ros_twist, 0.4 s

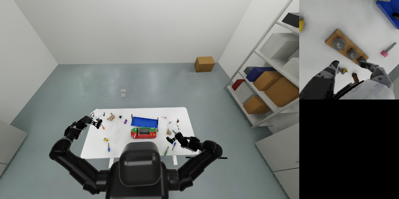R 433 -281 87, 33 -4 -94, 84 47 27, 35, tips -1 121 194, 1 175 211, -15 121 160, -37 126 155, -59 132 151. L 511 374 184, 19 -8 -98, 89 -41 20, 34, tips 5 102 200, 7 170 213, 18 115 159, 40 119 155, 62 123 151. Camera -51 -45 1141, 63 -3 -77, -3 -100 2

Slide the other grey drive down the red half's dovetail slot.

right_twist: {linear: {x: -0.006, y: -0.179, z: -0.027}, angular: {x: -0.83, y: -0.08, z: 0.77}}
right_gripper: {position: 0.041}
right_thumb: {thumb_x: 0.000, thumb_y: 0.000, thumb_z: 0.000}
right_index: {index_x: 0.000, index_y: 0.000, index_z: 0.000}
right_middle: {middle_x: 0.000, middle_y: 0.000, middle_z: 0.000}
right_ring: {ring_x: 0.000, ring_y: 0.000, ring_z: 0.000}
right_little: {little_x: 0.000, little_y: 0.000, little_z: 0.000}
left_twist: {linear: {x: 0.000, y: 0.000, z: 0.000}, angular: {x: 0.00, y: 0.00, z: 0.00}}
left_gripper: {position: 0.039}
left_thumb: {thumb_x: 0.000, thumb_y: 0.000, thumb_z: 0.000}
left_index: {index_x: 0.000, index_y: 0.000, index_z: 0.000}
left_middle: {middle_x: 0.000, middle_y: 0.000, middle_z: 0.000}
left_ring: {ring_x: 0.000, ring_y: 0.000, ring_z: 0.000}
left_little: {little_x: 0.000, little_y: 0.000, little_z: 0.000}
